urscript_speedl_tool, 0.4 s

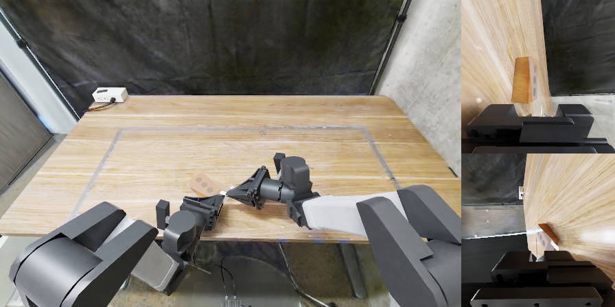R -10 535 343, -83 32 45, 30 95 -13, 1. L -35 571 347, 24 22 94, 16 -97 19, 26. Camera 622, -1 73 68, 100 1 0

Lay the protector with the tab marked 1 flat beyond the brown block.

speedl(in_tool([0.000, 0.000, 0.000, 0.00, 0.00, 0.00]), a=5) # right
rq_move(255) # right
speedl(in_tool([0.000, -0.002, 0.000, -0.01, 0.01, -0.01]), a=5) # left
rq_move(255) # left
